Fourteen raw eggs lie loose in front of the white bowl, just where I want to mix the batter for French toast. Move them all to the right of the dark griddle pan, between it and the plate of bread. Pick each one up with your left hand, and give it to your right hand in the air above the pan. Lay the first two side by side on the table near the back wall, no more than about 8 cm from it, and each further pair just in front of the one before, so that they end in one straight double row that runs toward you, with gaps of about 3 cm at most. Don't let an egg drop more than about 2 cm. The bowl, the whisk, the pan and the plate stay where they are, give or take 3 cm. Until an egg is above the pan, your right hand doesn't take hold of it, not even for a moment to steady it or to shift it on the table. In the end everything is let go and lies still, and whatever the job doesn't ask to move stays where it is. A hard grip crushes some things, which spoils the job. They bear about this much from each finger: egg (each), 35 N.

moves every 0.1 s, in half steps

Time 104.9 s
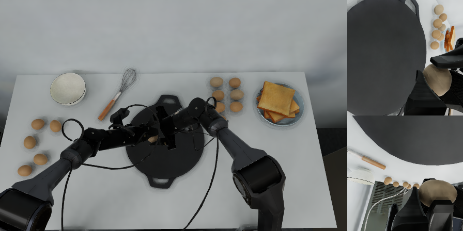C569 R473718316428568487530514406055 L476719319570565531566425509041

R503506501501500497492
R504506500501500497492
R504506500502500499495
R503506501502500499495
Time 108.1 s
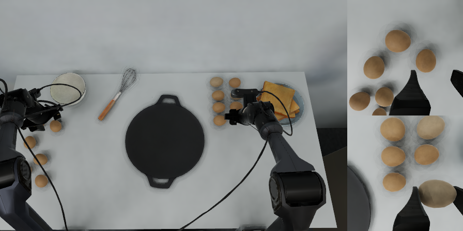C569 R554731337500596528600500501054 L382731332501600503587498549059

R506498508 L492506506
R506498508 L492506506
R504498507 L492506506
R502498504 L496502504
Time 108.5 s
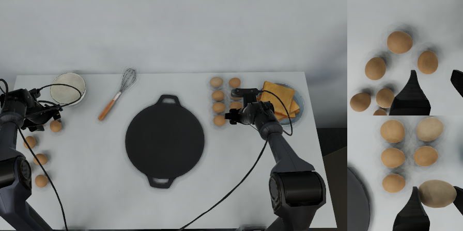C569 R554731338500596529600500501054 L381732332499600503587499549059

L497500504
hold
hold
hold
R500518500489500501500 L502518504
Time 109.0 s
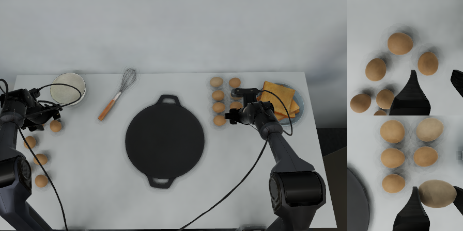C569 R555731338500596529600500501054 L381732332499600504587499550059

R500536500478500500500 L504536507500502500500
R502552499478500500500 L504552507
R502558495485502501500 L505560502
R502550495494500501500 L505554497497502499495
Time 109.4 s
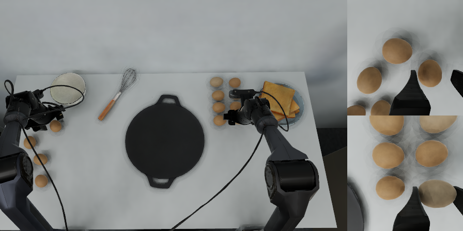C569 R555738338501598520600499501054 L381738334498600505587499549059

R499540498 L504546496497502499495
R499524498499500503514 L504528494497502499492
R500512496498500501509 L505516493499502498492
R500506496 L505508493497502499492
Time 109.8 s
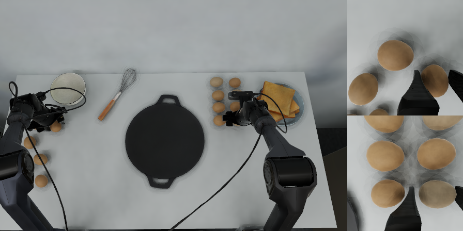C569 R555742339501598520600499501064 L381743335498600505587499549048

R499504494 L505506493497502499492
R499504494 L505506493497502499492
R499504494 L505506493497502499492
R499504494 L505504493497502499492
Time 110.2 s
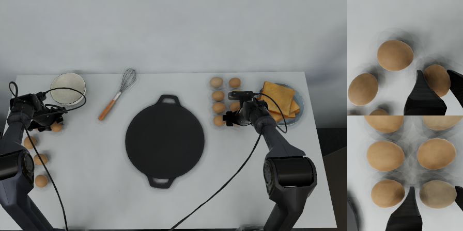C569 R555742339501598520600499501064 L381743335498600505587499549041

R499504494 L505504493497502499495
R500504496 L505504493497500499495
R501470497 L504472494499500498506
R501434497 L504438494
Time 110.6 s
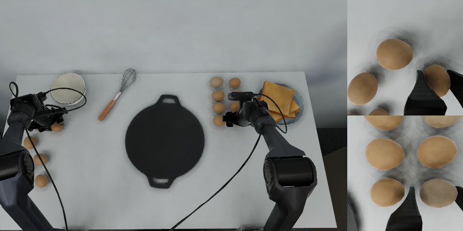C569 R555742338501598518600499501064 L381743334498600505587499549040

R463394489507512514500 L545410491511506490500
R426364486517522525500 L584390489521514485500
R388372478513542543500 L628404487531516469500
R365394467499554556500 L654428486534516456500
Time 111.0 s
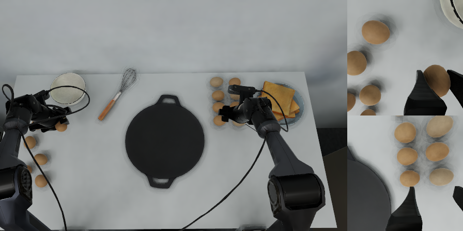C569 R544724335490597524598513487064 L395729330509599513590486542040

R363420459483560564500 L664450487537512448500
R366430460475562566500 L665458491538508445500
R368434463467560564500 L664462492537506448500
R369436465462558564500 L665462494535504449500
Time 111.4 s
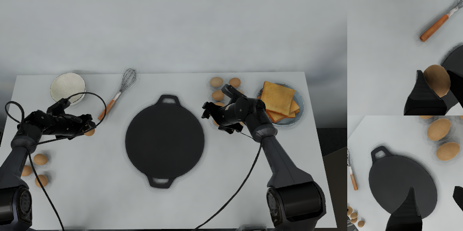C569 R523716329465592517578539451064 L423725325538589526583455532040

R367442466453554559500 L665464494531502455500
R366446464446550558500 L662464493531502460500
R358456462439544553500 L661466491528504466500
R354468459431540550500 L659468492525506470500
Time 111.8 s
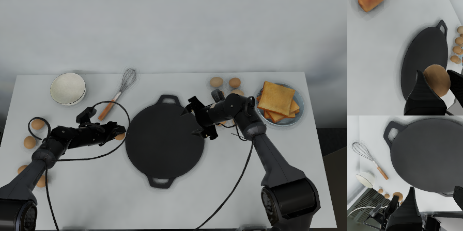C569 R502709324442581506547539421064 L450723321557574535573434521040

R361488460431530541505 L648468493521506476500
R373500465434522533505 L638468494517508480500
R403512475454512521500 L607474496513508487500
R426520481472506512500 L584480498508508489500
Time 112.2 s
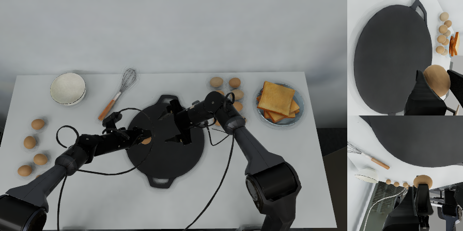C569 R484712319430570490531517406068 L472721317565567536568427512040

R457510490487502506500 L547480510507504492500
R476498496496502504500 L524478517506502495500
R487490502 L509478518507500496500
R491488504 L506480517504498496500
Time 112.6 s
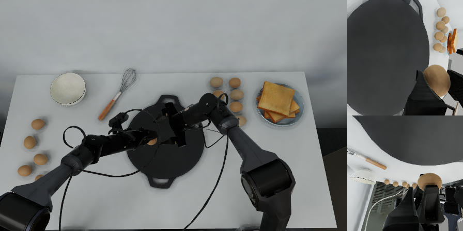C569 R481714317429569487530514406068 L475720317567566536567427510040

R490488503 L505482515504498496500
R492488502 L505482515504498496500
R492490502 L504484513
R494494501 L503488510
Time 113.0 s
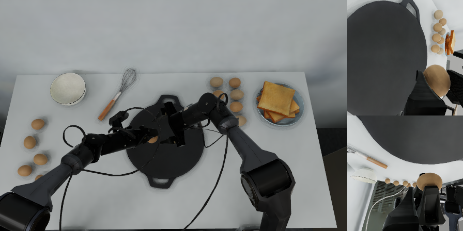C569 R480713318428569488530514406068 L476719319567564537566426509040

R496496502 L503494505
hold
hold
hold
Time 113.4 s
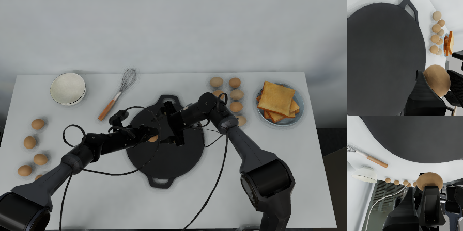C569 R480712318428568488530514406068 L476718319567564537566425509040

hold
R492510497
R481520494
R473528491
R472536489
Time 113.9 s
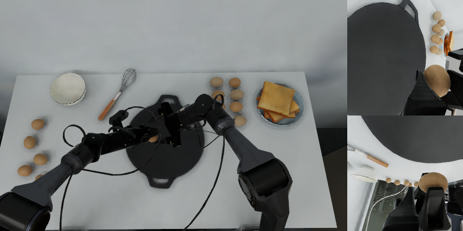C569 R476714318427568489529515405068 L476718319567564537566425509040

R477536489497498499495
R479536490499498498495
R489526492499498498492
R496516493499500498492
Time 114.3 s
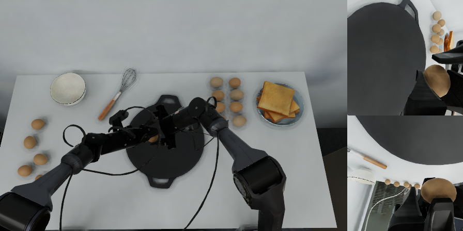C569 R473718317428568489529515405060 L476718319567564537566425509040

R502512495499500498492
R504510494499500498492
R504510494497498499492
R502508495499498498492
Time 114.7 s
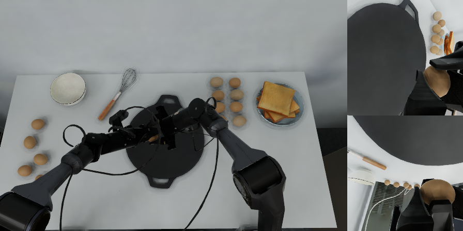C569 R473718317428568489529515405050 L476718319567564538566425509040

R503506496500498500492
R503506496500498500495
R503506496500498500495
R503504496500498500506 L499498498500500500519
